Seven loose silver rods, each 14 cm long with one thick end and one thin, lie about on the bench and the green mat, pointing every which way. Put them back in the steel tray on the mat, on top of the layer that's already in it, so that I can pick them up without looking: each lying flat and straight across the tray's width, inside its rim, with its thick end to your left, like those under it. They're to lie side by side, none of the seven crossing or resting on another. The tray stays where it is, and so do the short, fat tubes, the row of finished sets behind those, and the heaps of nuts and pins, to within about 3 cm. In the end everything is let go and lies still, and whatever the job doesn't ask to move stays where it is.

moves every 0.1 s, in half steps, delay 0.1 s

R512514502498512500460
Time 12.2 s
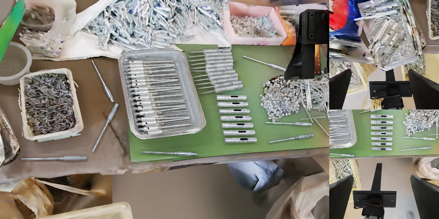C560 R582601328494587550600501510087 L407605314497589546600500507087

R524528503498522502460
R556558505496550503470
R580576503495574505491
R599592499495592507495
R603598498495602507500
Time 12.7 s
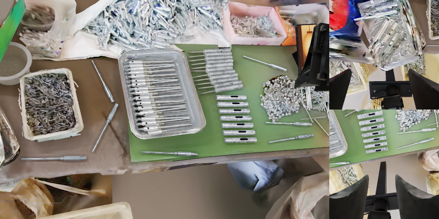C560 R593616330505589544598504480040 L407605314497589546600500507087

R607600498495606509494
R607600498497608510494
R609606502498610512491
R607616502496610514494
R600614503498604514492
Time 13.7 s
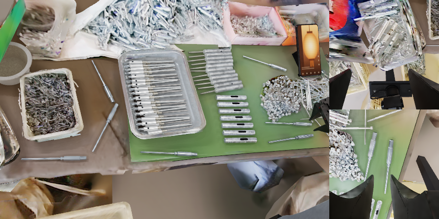C560 R626661332529594518525510404025 L407605314497589546600500507087

R513524496500512498500
R512508498501508496500
R510502497501508496500
R510502499501506496500
R510500499501506496500
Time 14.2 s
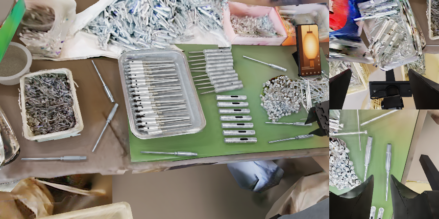C560 R626663332528594517522511403025 L407605314497589546600500507087

R512500500499506496500
R510500497499504496500
R508500499
R506500501
hold
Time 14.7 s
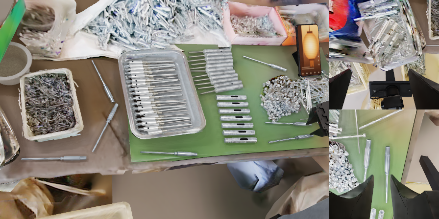C560 R628663332531594516521510403025 L407605314497589546600500507087

hold
hold
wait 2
R502514498496500503500
R503530496491500507500
R503538496489500509500
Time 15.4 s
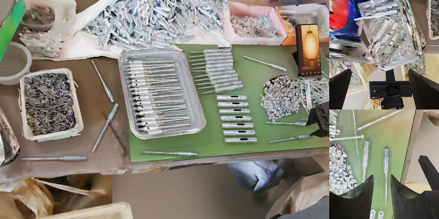C560 R628666331529595513520507402025 L407605314497589546600500507087

R504534501491500507500
R503520504493498505500
R505512509
R506502513500498502500
R506498513
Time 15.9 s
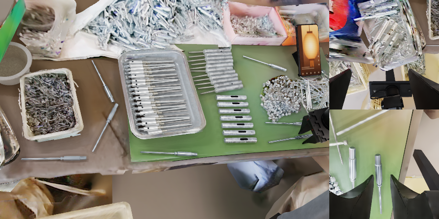C560 R628674329525597506519501402025 L407605314497589546600500507087

R506498513
R504498513502498500500
R504500513
R505502511500498502500
R503504510
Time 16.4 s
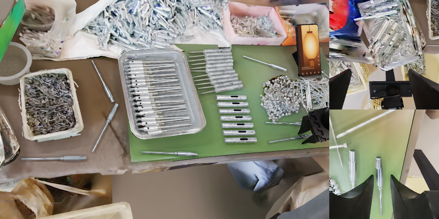C560 R628674330525597505519501402025 L407605314497589546600500507087

R503508508
R501508506
R501508506
R501508506
R501508506
R501508506
R501508506
R501508506
R501508506
R500504502
R500500500
R500500500498498502475
R500500500498498502475
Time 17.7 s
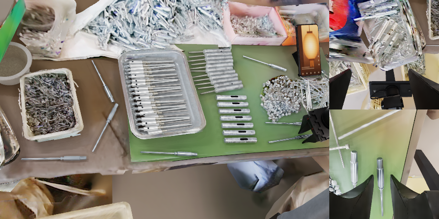C560 R628674330525597505519500402010 L407605314497589546600500507087

R498500502500498502490
R497500504500498502492
R497500504500498502492
R497500504500498502492
R497486504504498501492
R498470502508498497492
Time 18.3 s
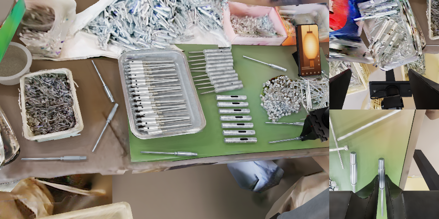C560 R629674330525597505519500402009 L407605314497589546600500507087

R498434502515498492492
R496396501522498487491
R476376511522482487492
R459380521517466490492
R418412539509432493491
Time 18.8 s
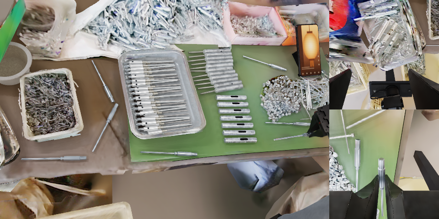C560 R627661329528595511523504403009 L407605314497589546600500507087

R379438557505404495491
R350454563501382494491
R344458562499374494491
R347456560501370492492
R347460558501368490491
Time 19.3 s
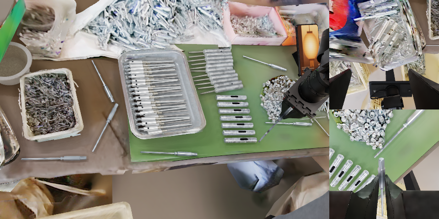C560 R599656340517596523581500441009 L407605314497589546600500507087

R345468556501368490491
R343480554499368490491
R344488552500368488491
R344492552502368488491
R342494551504366488492
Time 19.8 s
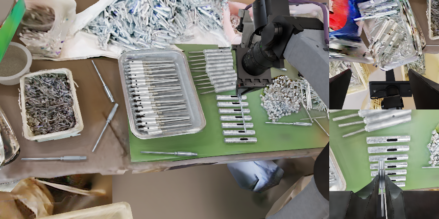C560 R568654351501596529597493521009 L407605314497589546600500507087

R342496551508366489491
R340496551509366491491
R340496549511364493491
R338496551513364496492
R336498549513362496491
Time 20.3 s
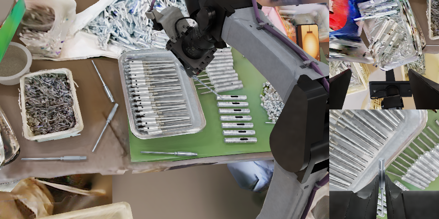C560 R537656363484596525549486586009 L407605314497589546600500507087

R351508543510376499491
R368516535510390501491
R411530520504424503492
R442536510500450502491
R466532501496472503491
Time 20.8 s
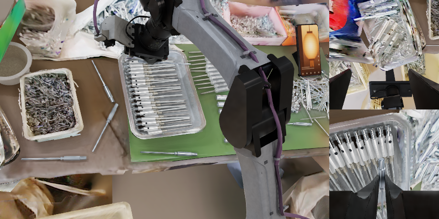C560 R517664370476596513492484598009 L407605314497589546600500507087

R474524497496482503491
R477514493495488505491
R477506493497490506491
R476500495497492506491
R476496495499494506491
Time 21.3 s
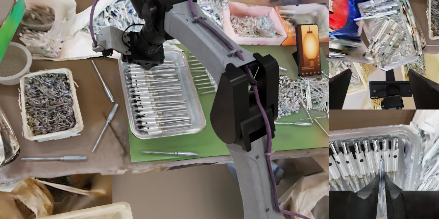C560 R517669371477597510487487598009 L407605314497589546600500507087

R479496493499494508491
R479496491499494506491
R479496491497494506491
R479496491497494506491
R479496491499494506491
R481496491499494506491
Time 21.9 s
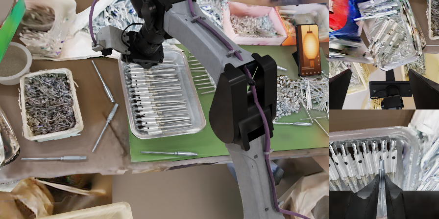C560 R516669371477597509486487598009 L407605314497589546600500507087

R485496492499496506491
R491496495
R498496498
R502498498
R504498499
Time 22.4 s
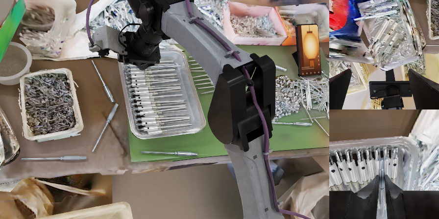C560 R514669370474596508484487598009 L407605314497589546600500507087

R504498499
R504498499
R504498499
R504498499
R504498499
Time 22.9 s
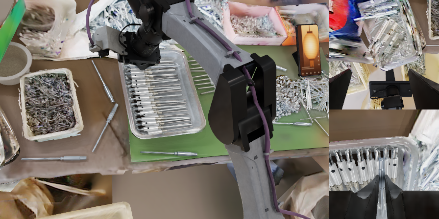C560 R514669370473596509484487598009 L407605314497589546600500507087

R504498499
R504498499
hold
hold
hold
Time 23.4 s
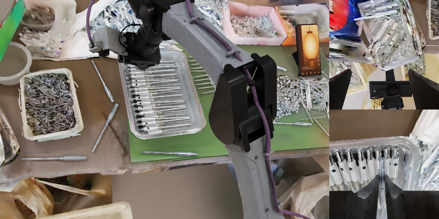C560 R514669370474596508484487598009 L407605314497589546600500507087

R502498500500500498515
R502498500500500498515
R502498500500500498513
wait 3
R500484502502500500500
R500472502506500503500
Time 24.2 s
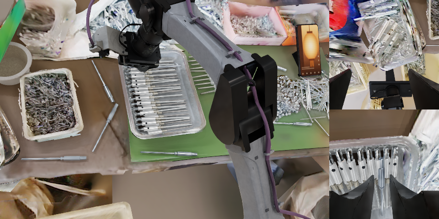C560 R514669370474596508484487598023 L407605314497589546600500507087

R495438505511504506500
R494408503515508508500
R480396495511532510500
R463396491507556511500
R442420482500586512500
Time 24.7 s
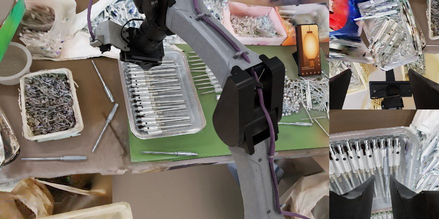C560 R514659367475596511494487599023 L407605314497589546600500507087

R431450473494608513500
R432488469487624518500
R434520467483634520500
R441540470479632519500
R443546472481628518500
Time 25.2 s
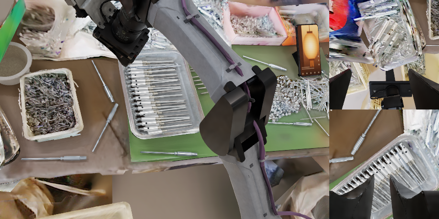C560 R501651359477595522558495581023 L407605314497589546600500507087

R452560483488602515500
R462570495494578511500
R484572496493550505500
R496554497496530501500
R495524505502516500500
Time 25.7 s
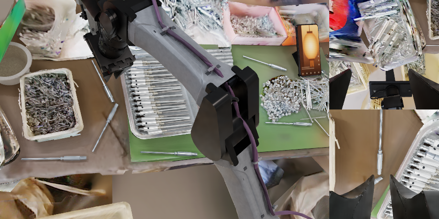C560 R495663356483596524588504548023 L407605314497589546600500507087

R495506507504510501500
R495500507506506501500
R495500507506504501500
R495500507506504501500
R495496507506504501500
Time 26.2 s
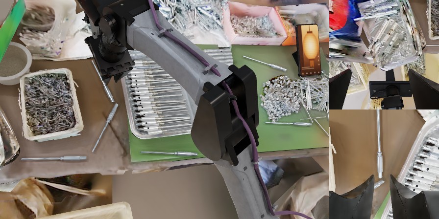C560 R495664356484595525589504545023 L407605314497589546600500507087

R495496505
R498496502
R498496502
hold
R500494502
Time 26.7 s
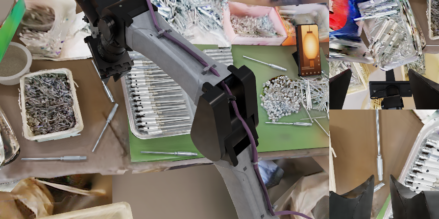C560 R494665357484595527590503544023 L407605314497589546600500507087

R498494500
R498494500
R500494500
R500494500
R500494500
R500494500
R500496500
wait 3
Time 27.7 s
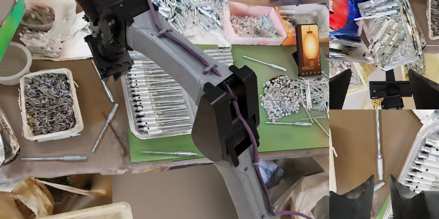C560 R494664357484595527590503544023 L407605314497589546600500507087

hold
R497520494496498497500
R494538487495496495500
R494550485493496493500
R496560483489496492500
R499560492491498493500
R503564494489500490500
R505568493487500490500
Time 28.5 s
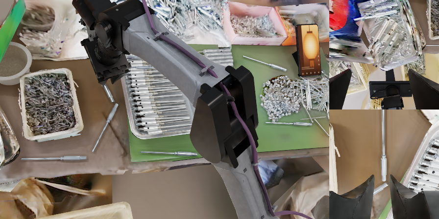C560 R493666355484595527589503545023 L407605314497589546600500507087

R505570493487500490500
R505562495489500490500
R505556495491500493500
R503552494491500493500
R505552495491500493500
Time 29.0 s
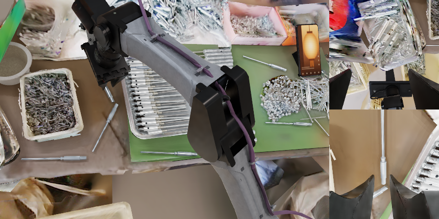C560 R493669355485596525589502545023 L407605314497589546600500507087

R505552495491500493500
R505552495491500493500
R505552495491500493500
R505552495491500493500
R505544495493500493500
R502526498495500495500
R498506500
hold
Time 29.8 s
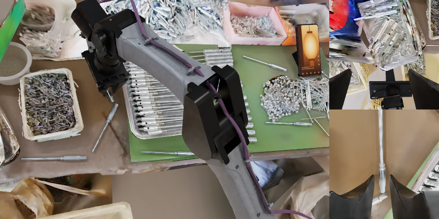C560 R494675354489597521589501545023 L407605314497589546600500507087

hold
hold
R498498502500500500477
R498498500500500500477
R500498500500500502490
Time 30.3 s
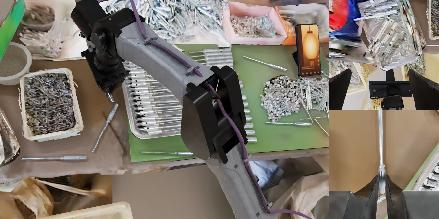C560 R494675355489597521589501545009 L407605314497589546600500507087

R500498500500500502491
R500500498500500500491
R500500498500500500491
R500484498502500502491
R500468498505500505491
R500430498509500507491
R502390498511500512491
R508364501510516513491
R506346513514532516491
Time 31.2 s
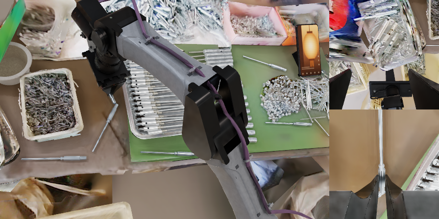C560 R496671352491598519590500544009 L407605314497589546600500507087

R516362528513570520491
R535392537511600520491
R551422539509624521491
R565436545509638521491
R569444542510646519491
